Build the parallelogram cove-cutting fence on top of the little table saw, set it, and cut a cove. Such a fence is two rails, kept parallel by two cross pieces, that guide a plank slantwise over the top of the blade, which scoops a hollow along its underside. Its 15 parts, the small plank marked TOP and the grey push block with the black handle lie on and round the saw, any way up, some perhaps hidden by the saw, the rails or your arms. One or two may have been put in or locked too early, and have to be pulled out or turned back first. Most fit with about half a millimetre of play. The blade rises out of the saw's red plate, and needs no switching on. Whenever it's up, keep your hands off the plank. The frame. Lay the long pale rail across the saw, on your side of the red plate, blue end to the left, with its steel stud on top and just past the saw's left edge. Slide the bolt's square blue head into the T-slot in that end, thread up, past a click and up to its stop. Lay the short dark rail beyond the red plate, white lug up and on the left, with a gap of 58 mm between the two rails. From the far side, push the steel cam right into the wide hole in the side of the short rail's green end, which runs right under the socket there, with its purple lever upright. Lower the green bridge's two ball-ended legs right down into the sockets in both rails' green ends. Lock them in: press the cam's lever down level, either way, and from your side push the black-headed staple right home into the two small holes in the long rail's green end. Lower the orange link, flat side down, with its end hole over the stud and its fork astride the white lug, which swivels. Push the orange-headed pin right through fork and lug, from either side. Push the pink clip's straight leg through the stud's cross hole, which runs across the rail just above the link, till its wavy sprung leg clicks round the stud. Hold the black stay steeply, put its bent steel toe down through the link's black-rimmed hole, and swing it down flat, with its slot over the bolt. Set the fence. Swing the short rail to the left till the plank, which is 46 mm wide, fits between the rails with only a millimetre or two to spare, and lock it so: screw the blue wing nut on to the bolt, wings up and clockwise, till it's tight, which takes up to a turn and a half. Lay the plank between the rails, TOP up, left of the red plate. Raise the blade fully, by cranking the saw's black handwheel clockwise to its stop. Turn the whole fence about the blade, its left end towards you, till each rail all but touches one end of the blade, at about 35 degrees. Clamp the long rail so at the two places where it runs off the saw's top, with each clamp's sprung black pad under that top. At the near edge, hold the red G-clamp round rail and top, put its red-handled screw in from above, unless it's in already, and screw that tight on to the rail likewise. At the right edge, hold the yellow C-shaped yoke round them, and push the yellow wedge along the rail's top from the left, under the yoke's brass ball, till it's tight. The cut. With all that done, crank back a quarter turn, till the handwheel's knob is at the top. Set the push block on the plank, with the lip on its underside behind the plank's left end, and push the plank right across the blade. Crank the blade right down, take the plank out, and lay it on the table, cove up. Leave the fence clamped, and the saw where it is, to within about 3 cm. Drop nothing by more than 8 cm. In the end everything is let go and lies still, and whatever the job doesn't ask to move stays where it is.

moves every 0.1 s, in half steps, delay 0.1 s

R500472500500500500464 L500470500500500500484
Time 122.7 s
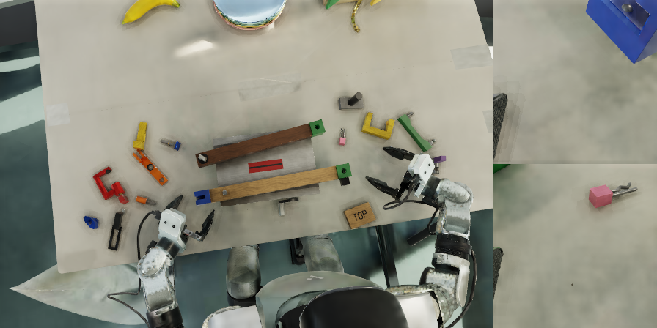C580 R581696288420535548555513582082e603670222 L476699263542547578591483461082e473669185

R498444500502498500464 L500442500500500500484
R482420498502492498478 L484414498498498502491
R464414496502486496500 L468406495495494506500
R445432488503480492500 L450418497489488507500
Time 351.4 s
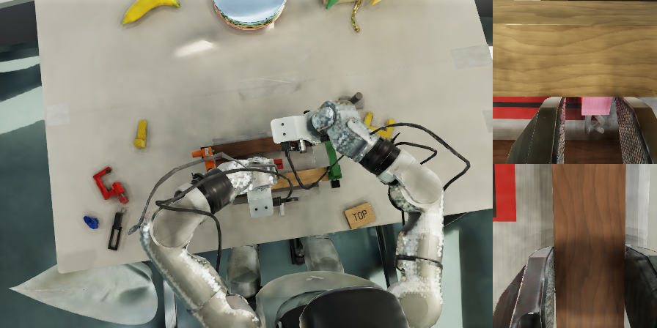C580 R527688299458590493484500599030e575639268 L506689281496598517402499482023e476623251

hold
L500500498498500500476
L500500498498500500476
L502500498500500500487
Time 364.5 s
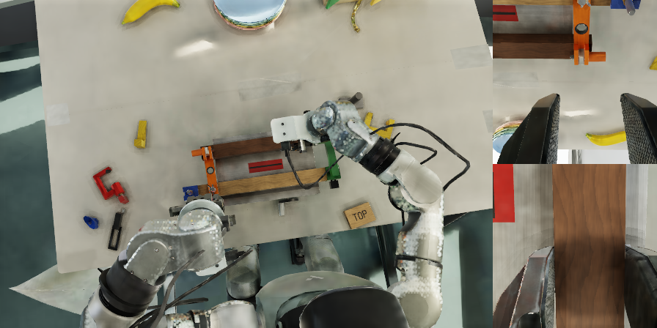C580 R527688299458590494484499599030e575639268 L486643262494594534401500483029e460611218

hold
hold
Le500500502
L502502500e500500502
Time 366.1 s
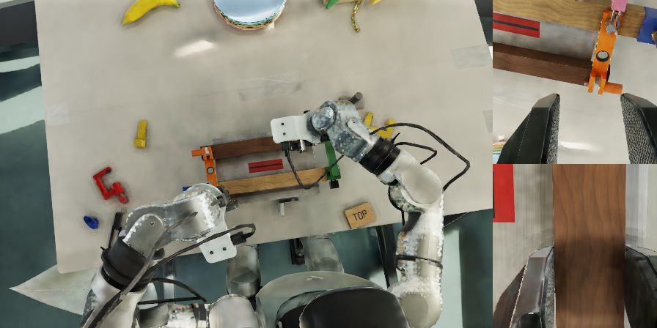C580 R527688299458590494484499599030e575639268 L490648265508597522406515470029e460614223

L519502514495484473500e495518512
L520500516493484473500e495520512
L518500516493482471500e495522510
L516498518493480469500e493524507
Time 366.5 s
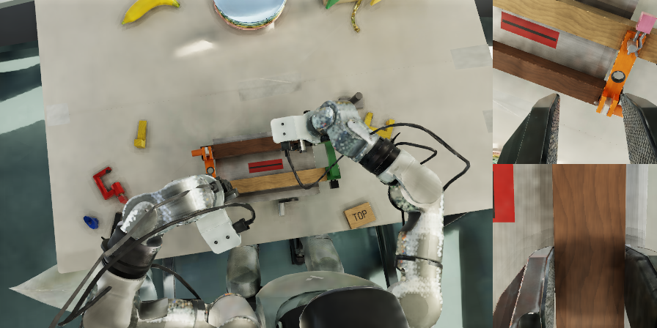C580 R527688299458590494484499599030e575639268 L492651267521597516412526459029e459618225

L514498518493476469500e491524505
L512496519493476469500e492526503
L510496519493474467500e492528501
L504496521491472467500e492528497
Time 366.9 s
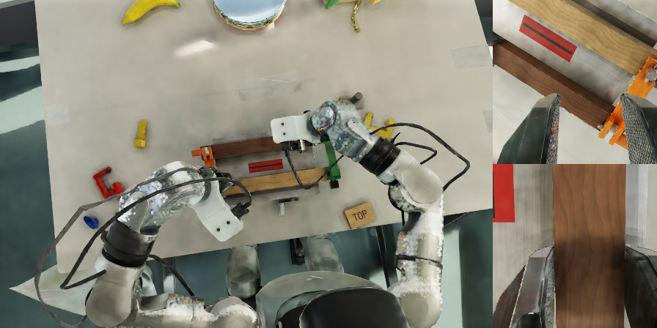C580 R527688299458590494484499599030e575639268 L494654269536593511425536444029e457623227

L500494522491468467500e490528495
L496494522491466467500e491530491
L490496521491464467500e491530487
L486494521493464467500e492530485
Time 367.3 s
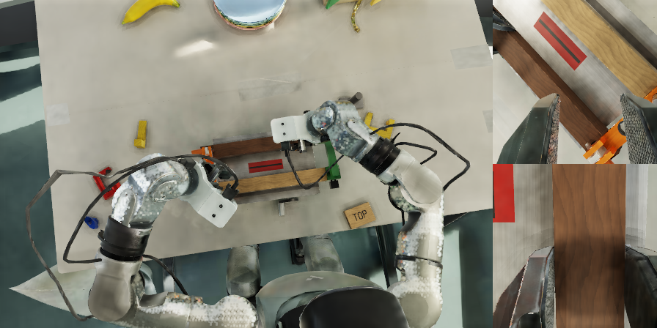C580 R527688299458590494484499599030e575639268 L494658272551585510446541426029e456629226

L480492520493462467500e492528481
L474494519491460469500e492526479
L466492518491458471500e493524475
L460494516491456473500e493522471
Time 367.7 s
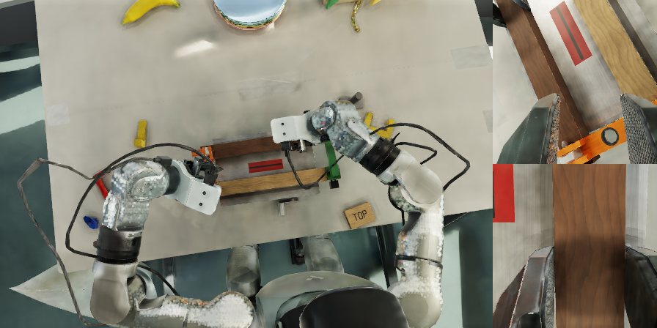C580 R527688299458590494484499599030e575639268 L490661274564575516475540412029e454635223

L452496513491454475500e493520467
L449496511492454477500e496516465
L443496506492454477500e496514463
L439496502492452479500e496510461
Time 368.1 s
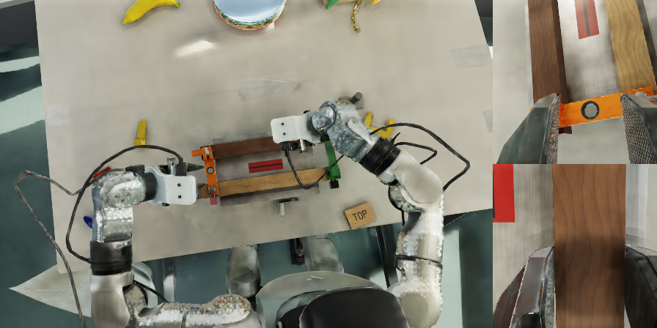C580 R527688299458590494484499599030e575639268 L481665274569567527508530405029e453640217

L434496499492452481500e498506462
L432494495494452485500e498502462
L431492491493454487500e500498462
L429494484493454489500e502494462
